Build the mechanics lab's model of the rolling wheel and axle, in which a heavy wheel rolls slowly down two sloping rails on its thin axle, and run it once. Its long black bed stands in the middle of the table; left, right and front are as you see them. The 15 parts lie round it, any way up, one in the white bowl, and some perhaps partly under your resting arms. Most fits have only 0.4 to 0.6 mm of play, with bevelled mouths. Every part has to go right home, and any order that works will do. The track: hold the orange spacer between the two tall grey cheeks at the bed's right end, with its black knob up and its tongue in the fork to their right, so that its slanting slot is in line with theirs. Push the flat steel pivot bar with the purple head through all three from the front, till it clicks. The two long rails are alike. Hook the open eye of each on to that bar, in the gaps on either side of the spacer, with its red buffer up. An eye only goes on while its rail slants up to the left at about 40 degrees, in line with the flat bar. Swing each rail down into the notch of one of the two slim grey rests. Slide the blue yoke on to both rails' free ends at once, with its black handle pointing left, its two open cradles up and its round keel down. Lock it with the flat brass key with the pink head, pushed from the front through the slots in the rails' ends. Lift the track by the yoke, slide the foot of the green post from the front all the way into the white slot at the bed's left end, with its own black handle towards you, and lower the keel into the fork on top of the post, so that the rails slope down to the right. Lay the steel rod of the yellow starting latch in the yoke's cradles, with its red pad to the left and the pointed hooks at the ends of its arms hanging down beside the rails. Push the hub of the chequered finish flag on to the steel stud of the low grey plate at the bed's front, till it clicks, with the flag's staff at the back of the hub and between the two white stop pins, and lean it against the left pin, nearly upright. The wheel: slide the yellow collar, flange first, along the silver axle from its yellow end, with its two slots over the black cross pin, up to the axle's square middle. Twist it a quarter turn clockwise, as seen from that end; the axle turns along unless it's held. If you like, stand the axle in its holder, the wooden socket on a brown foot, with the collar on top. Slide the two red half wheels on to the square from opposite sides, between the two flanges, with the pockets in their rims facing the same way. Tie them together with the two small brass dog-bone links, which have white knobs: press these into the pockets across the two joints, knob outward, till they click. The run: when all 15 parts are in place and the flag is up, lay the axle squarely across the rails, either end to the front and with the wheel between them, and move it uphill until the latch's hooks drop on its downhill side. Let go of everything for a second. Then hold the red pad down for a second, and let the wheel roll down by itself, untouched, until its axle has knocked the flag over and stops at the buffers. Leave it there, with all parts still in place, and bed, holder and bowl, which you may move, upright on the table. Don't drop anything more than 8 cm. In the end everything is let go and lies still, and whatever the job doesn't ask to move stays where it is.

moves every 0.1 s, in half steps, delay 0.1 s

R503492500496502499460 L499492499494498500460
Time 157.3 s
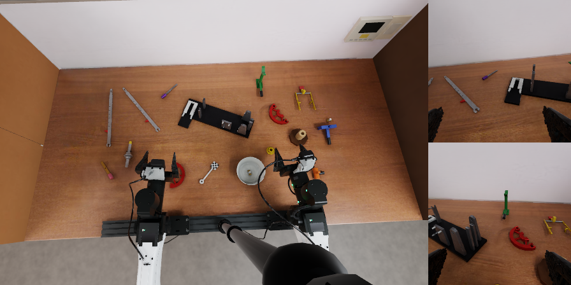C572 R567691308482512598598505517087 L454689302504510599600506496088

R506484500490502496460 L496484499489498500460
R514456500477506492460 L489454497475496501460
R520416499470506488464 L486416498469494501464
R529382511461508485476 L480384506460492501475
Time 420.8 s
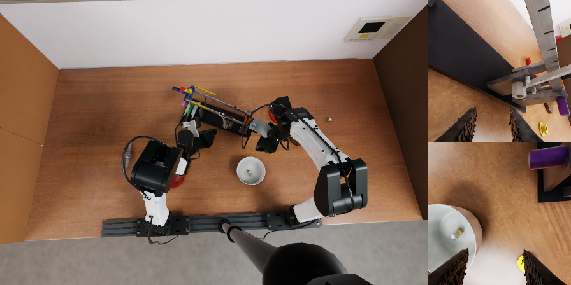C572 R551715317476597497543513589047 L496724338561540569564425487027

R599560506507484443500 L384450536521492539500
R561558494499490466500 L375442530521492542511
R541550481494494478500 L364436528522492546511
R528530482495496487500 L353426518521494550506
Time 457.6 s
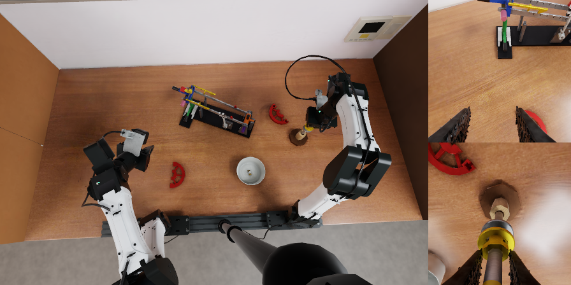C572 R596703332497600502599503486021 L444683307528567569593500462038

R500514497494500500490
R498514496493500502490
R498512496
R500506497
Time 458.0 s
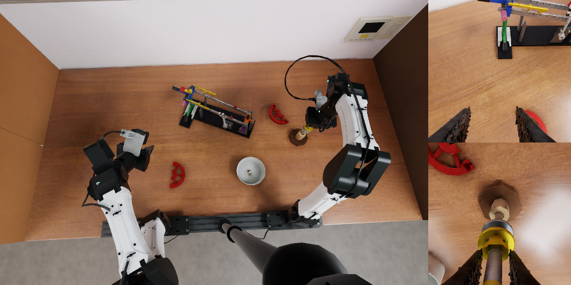C572 R596704332497600500599503486021 L444683307528567569593500462038

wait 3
R499502499501500499490
R497504497504498498490
R497514494
R498520493
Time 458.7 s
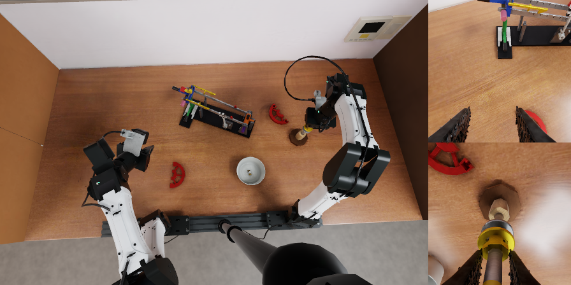C572 R596706332497600500599503486021 L444683307528567569593500462038

R500520494
R500518494
R497512494
R497510494
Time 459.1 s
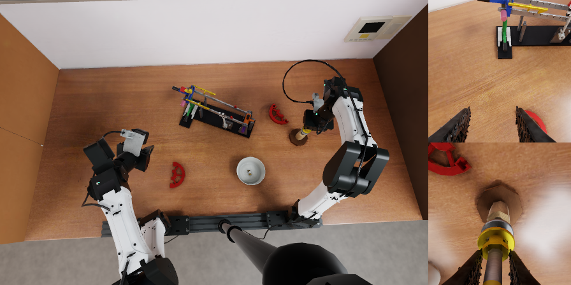C572 R596710332497600500599503486021 L444683307528567569593500462038

R498512496
R498516496
R497516494
R497514494
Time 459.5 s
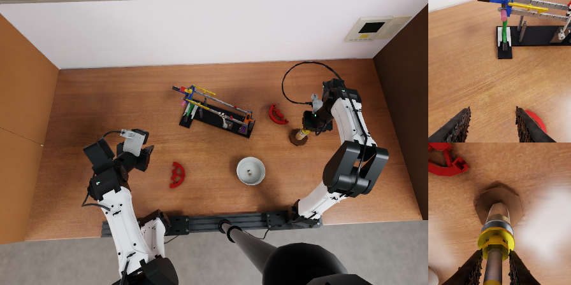C572 R596712332498600501599503486021 L444683307528567569593500462038

R498510496
R498506496
R498506496
R498506496
R498504496
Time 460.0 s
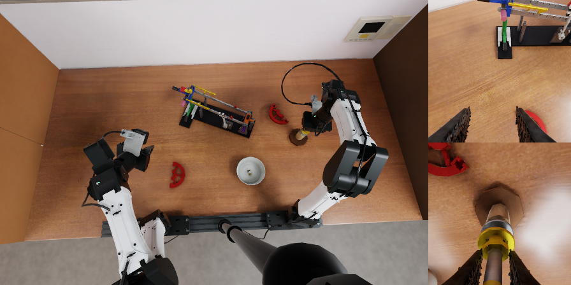C572 R596713331498600501599503486021 L444683307528567569593500462038

R498502496
hold
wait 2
R500500497500500500528
R500500497500500500528
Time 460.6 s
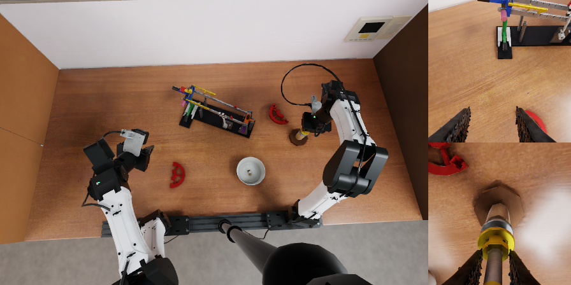C572 R596713331498600501599503486026 L444683307528567569593500462038

R499498499500500500521
R500494503
R500494503
R500494503
R500494503
R502494504
R502494504
R502494504
R500494503
R500494503
R502494504
R500496503
R500496503
R500496503
R502498504
R502498504
hold
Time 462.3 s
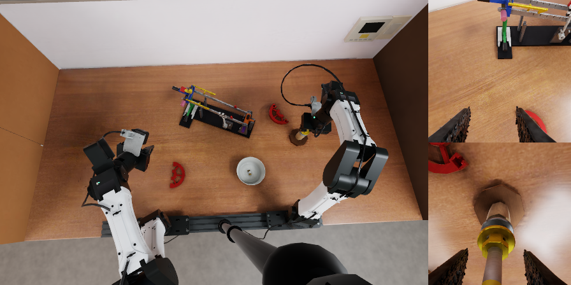C572 R596713331498600501599503486048 L444683307528567569593500462038

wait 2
R500494500501500499500 L511512500494502500500
R500486500504500498500 L523524497487504499500
R500464503511500497500 L545554488470506499500
R502446504517500497500 L563582477452508501500
R499430510515496495500 L572612456434508509492
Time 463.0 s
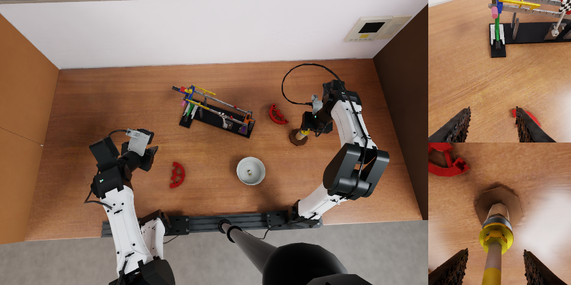C572 R596708332499600506599502487048 L451688306534573560590495456038

R495424514513492495500 L571622440424506519492
R492418520507484496500 L559622418423506537495
R488414519503478497500 L544618404426508554500
R473432535498452496500 L519606405441508565500
